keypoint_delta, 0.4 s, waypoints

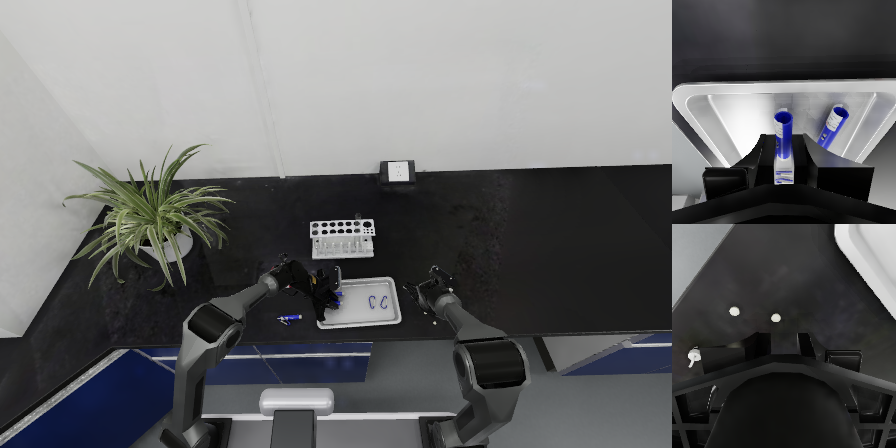R 253 882 393, 17 95 27, -73 -6 68, 24. L -34 890 412, 52 85 0, -2 2 100, 12. Camera 921, -2 77 63, 100 3 0

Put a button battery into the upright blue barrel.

R500528502499503481505509475 L389499464545465452549453479
